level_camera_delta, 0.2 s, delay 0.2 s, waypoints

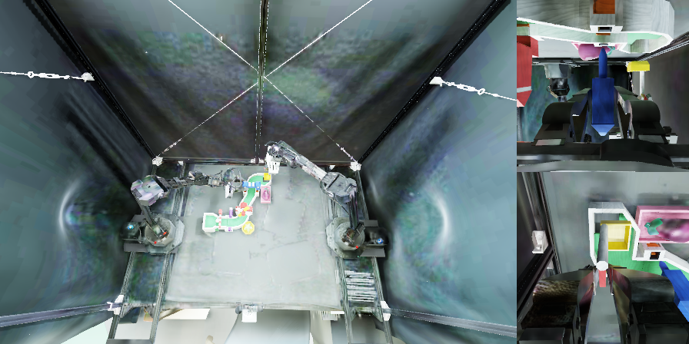R 70 1083 560, -18 98 0, 0 0 -100, 5. L -43 1105 470, 94 33 0, 0 -1 100, 24. Camera 1226, 2 90 45, 100 -2 0

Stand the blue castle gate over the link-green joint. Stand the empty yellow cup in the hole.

R498497500500500500495 L496511504498498500476
